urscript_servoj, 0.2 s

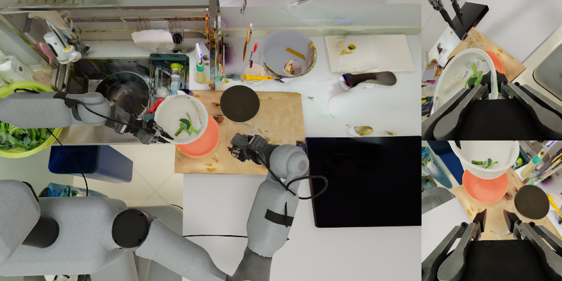R joints -156 28 139 97 37 -15 -87, 286 -513 222, 41 39 -82, 82 -56 15, 41. L joints 133 79 -107 -100 -59 15 33, 313 -278 194, -13 -69 -71, -73 55 -40, 10. Camera 39 -426 1109, 28 -1 -96, -2 -100 0
servoj([-2.7285, 0.4950, 2.4185, 1.6884, 0.6432, -0.2536, -1.5259]) # right
rq_move(151) # right
servoj([2.3222, 1.3791, -1.8738, -1.7519, -1.0384, 0.2604, 0.5739]) # left
rq_move(229) # left

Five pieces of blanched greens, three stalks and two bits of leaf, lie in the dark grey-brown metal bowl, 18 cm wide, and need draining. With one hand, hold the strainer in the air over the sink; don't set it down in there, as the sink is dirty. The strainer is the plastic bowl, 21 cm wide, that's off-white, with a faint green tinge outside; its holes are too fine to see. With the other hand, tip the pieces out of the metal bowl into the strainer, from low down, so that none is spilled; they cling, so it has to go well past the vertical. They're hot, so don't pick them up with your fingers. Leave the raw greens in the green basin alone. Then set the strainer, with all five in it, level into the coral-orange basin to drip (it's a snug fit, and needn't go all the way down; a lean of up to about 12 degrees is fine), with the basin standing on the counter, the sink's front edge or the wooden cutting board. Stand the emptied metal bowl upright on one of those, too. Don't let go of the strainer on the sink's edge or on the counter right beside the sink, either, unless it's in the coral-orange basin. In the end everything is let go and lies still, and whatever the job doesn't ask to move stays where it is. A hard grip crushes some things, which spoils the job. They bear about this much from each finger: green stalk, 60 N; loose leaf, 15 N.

servoj([-2.7295, 0.4963, 2.4213, 1.6810, 0.6411, -0.2613, -1.5222]) # right
rq_move(148) # right
servoj([2.3408, 1.4179, -1.8943, -1.7182, -1.0159, 0.2556, 0.6008]) # left
rq_move(255) # left
